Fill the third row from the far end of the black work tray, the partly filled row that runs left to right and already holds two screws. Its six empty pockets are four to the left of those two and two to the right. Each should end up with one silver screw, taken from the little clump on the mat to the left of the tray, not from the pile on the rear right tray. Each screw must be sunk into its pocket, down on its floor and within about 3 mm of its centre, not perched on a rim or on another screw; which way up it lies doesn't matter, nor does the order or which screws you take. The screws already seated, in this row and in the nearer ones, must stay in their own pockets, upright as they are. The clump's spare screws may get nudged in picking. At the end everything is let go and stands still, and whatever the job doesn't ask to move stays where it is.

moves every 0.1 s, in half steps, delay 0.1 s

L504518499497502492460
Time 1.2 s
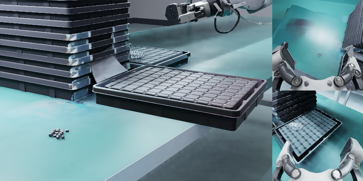C517 R522526525405524481480499598121e643468508 L464493383421559518523501597121e585489364

L508536499495504485460
L512560500492508475460
L516576497491510467460
L518582497490512465460
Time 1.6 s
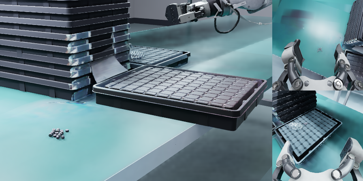C517 R522526525405524481480499598121e643468508 L466503383431570518527501596070e583489363

L518580497488512465460
L518582497488510465462
L516582497488510465475e456490467
L517582495488512465490e453486463
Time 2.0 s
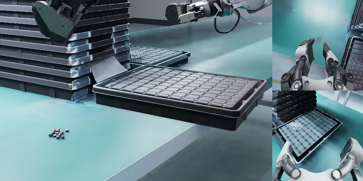C517 R522526525405524481480499598121e643468508 L470520382453587517534500594015e575488360

L518582489488512465500
L513566494492508475500
L510548496496504487500
L506524497e492492477
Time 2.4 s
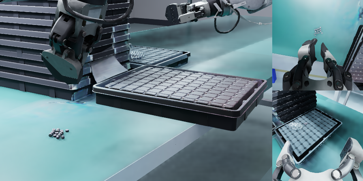C517 R522526525405524481480499598121e643468508 L474535381473595513540499592008e568486356

L502508498e496492476
L497498496
hold
hold
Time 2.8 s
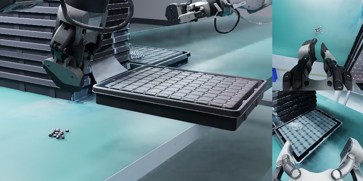C517 R522526525405524481480499598121e643468508 L474537381474596513541499591008e567485354

hold
L504516501500502500500
L511530502500506500500
L519554505498510498500
L521570507498512498500e511496480
L517560507500510498500e505494479
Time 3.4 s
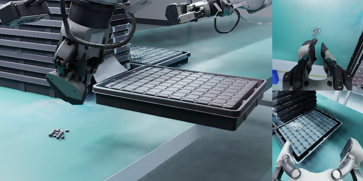C517 R522526525405524481480499598121e643468508 L475544382474595514545499589008e568485353

L510544500498506498500
L502522502
L500508502
hold
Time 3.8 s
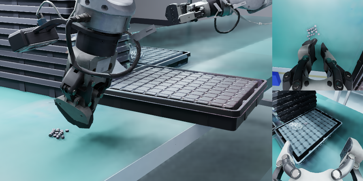C517 R522526525405524481480499598121e643468508 L477552382475596514548499588008e569485351

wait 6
L493508505
L487516508
L487516508
L491514506
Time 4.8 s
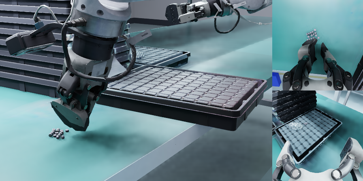C517 R522526525405524481480499598121e643468508 L475554384475596515549499587008e567485352

L493512505
L494510503
L494506503
L492506503
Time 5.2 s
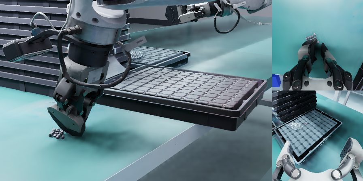C517 R522526525405524481480499598121e643468508 L474556385475596515549499587008e565485354

L491504506e487496494
L491500506e487494494
L494498499
hold
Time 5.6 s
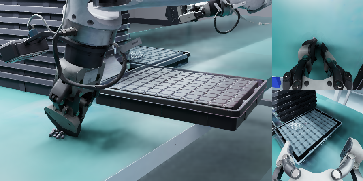C517 R522526525405524481480499598121e643468508 L472556386475596515549499587008e563484353

hold
hold
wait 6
L500500500500500500495
L500500500500500500495
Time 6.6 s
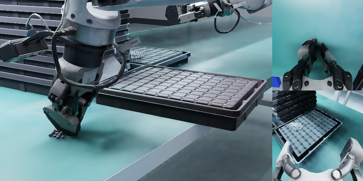C517 R522526525405524481480499598121e643468508 L472556386475596515549499587007e563484353

L500500500502500500495
hold
hold
hold
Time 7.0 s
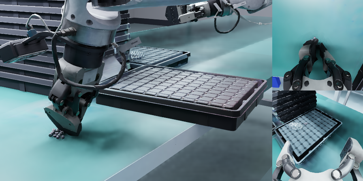C517 R522526525405524481480499598121e643468508 L472556386475596515549499587004e563484353

L504486497500500500508
L508474497
L511460494
L513454494
L507470495
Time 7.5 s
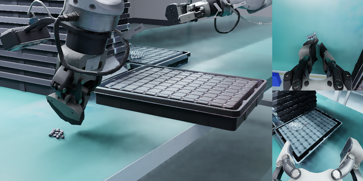C517 R522526525405524481480499598121e643468508 L474550385476596515549499587004e565484352

L502490500
hold
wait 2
L511488502
L521474503
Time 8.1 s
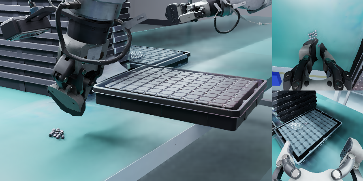C517 R522526525405524481480499598121e643468508 L475547385475596515549499587004e566484351

L537474530
L552478558
L563490589e527506506
L563498599502500502500e522506511
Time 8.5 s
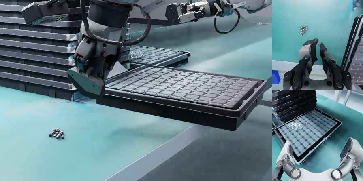C517 R522526525405524481480499598121e643468508 L482542392475596514547499588004e571485351

L562504597
L563504601
L563502603
L563502603502500500500
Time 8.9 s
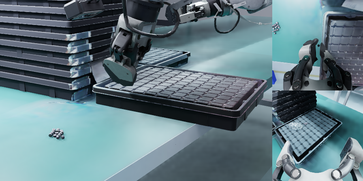C517 R522526525405524481480499598121e643468508 L494543410474596514547500588004e575487356

L565502601
L565502603e513508542
L563500601502500500500e511506545
L563502601
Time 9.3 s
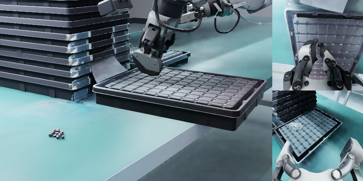C517 R522526525405524481480499598121e643468508 L506543430473595514545499589004e579489365

L560502596
L557502588
L541502564
L532502546
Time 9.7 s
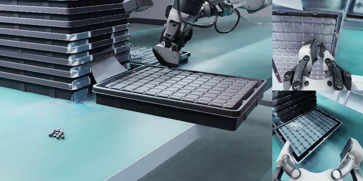C517 R522526525405524481480499598121e643468508 L517543447473595514545499589004e581490375

L515500520e518498521
L506498509e516498514
hold
hold
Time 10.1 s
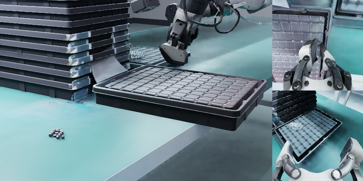C517 R522526525405524481480499598121e643468508 L520543451474595515546499589004e584490379

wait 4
L500508500
L500514502
L500516502
L500508502
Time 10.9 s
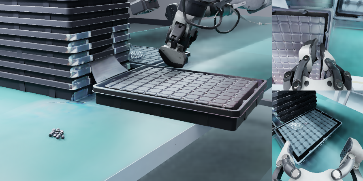C517 R522526525405524481480499598121e643468508 L519545451473595515546499589004e584490379

L500508500
L500510502
L502508500
L502506500
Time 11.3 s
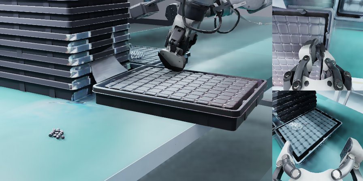C517 R522526525405524481480499598121e643468508 L519547451473595515546499589004e584490379

hold
hold
L502500500500500500514
L502500500500500500505
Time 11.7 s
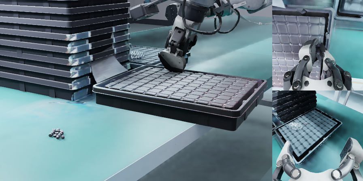C517 R522526525405524481480499598121e643468508 L519547451473595515546499589006e584490379

hold
hold
hold
hold
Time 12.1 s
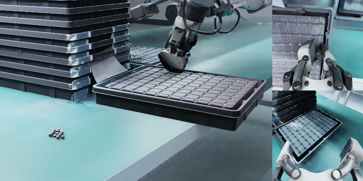C517 R522526525405524481480499598121e643468508 L520547451474595515546499589008e584490379

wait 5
L495488493
L489476484
L470478450500496502500
L450488419500494502500
L441498398498488500500
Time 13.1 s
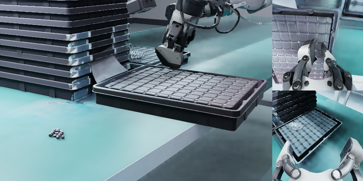C517 R522526525405524481480499598121e643468508 L516544445473595515545498589008e584490375

L438498395498484498500e502498465
L438498393500484500500e501496467
L440500392500484500500
L442500390498484500500
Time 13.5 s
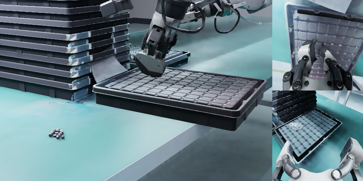C517 R522526525405524481480499598121e643468508 L505544425473595512536498593008e583489367

L438498393498484500500
L436498393500486500500
L436498391500484500500
L436500391498484500500
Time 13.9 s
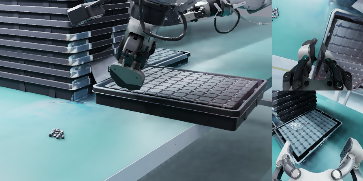C517 R522526525405524481480499598121e643468508 L493544404473596509526498596008e580488359

L436504393498484500500
L440516402498488500500
L443528410500492500500e464486465
L462532443e471488472
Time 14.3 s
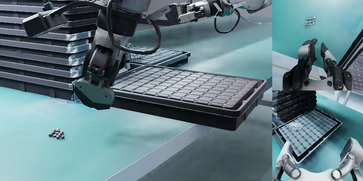C517 R522526525405524481480499598121e643468508 L482547384472596507518498598008e575487354

L474532466
L489520494
L498506498
L499498504
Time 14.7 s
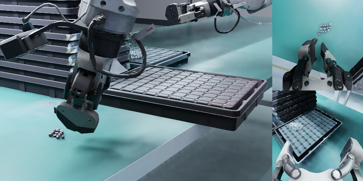C517 R522526525405524481480499598121e643468508 L477552377472596506516499599008e571485351

L499498504
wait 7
L492510501
L484516503
L486516502
L488514502
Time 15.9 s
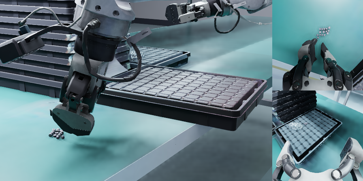C517 R522526525405524481480499598121e643468508 L475553378472596506516498599008e569485353

L492514501
L494512501
L494510499
L492508499
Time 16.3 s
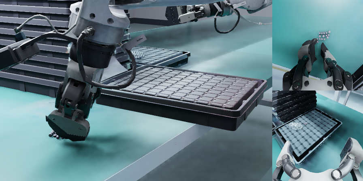C517 R522526525405524481480499598121e643468508 L474556379472596506516498599008e567485354

L490504500
L488502502e487494492
L492500501e491496491
L497500494
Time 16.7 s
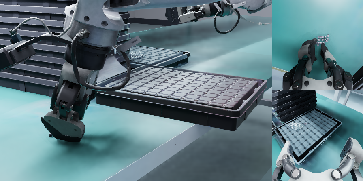C517 R522526525405524481480499598121e643468508 L472556380472596507516498599008e565485354

L501502494
L501502494
L501502494
L501502496
hold
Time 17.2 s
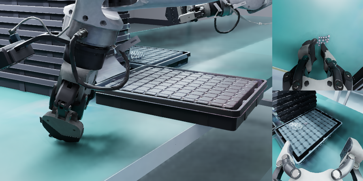C517 R522526525405524481480499598121e643468508 L472556379472596506516498599008e565485353

hold
hold
L502500500498498500495
L500500500498498500495
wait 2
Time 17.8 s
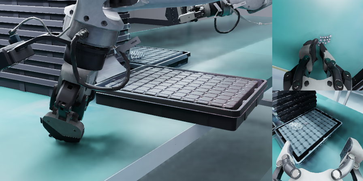C517 R522526525405524481480499598121e643468508 L472556379472596505516499599003e565485353

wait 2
L504486501500500500508
L508472499
L509458494
L513452492
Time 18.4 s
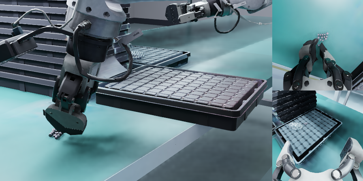C517 R522526525405524481480499598121e643468508 L473553379472596505516499599004e566485353

L507470495
L501492496
L501500496
L501500496
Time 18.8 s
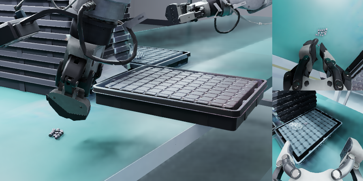C517 R522526525405524481480499598121e643468508 L474548379472596505516499599004e567484351

L501500496
L499500496
L499500496
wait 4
L503486506
L508474513
L525472543500504502500
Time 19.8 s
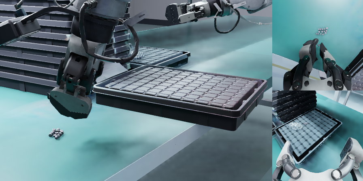C517 R522526525405524481480499598121e643468508 L475546379472596505515499599004e568484351

L543478566500508500500
L557492590502514500500e518504501
L558498596502516502500e516502501
L564502597500518500500
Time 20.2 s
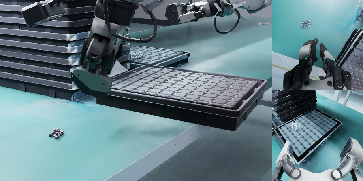C517 R522526525405524481480499598121e643468508 L483542392471596507520499598004e571485352

L562502597500516500500
L563502601502516500500
L565504599502516500500
L565502599500516500500e504506524
